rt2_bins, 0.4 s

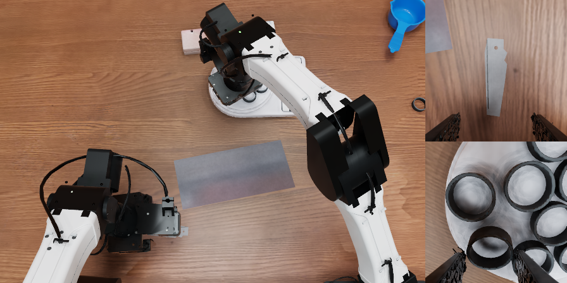R 428 2 54, 10 6 -99, 51 -86 0, 31. L 140 178 62, -2 -35 -94, -100 0 2, 50. Camera 21 46 901, 33 1 -94, -2 -100 -1

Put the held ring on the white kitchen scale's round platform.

0 128 128 130 130 128 127 255 128 128 128 128 128 128 112
